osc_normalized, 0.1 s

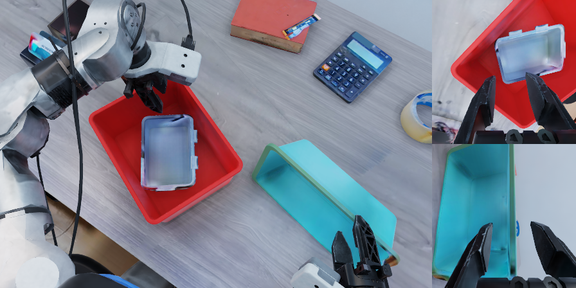R 283 -131 148, 81 47 -35, 44 -9 89, 45. L 307 229 131, 0 -25 -97, -90 -42 11, 34. Camera 112 -16 696, 30 20 -93, 56 -83 0

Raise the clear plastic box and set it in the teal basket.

[0.000, 0.000, 0.000, 0.000, 0.000, 0.000, -0.08, 0.022, -0.015, -0.058, 0.017, 0.028, 0.073, 0.18]
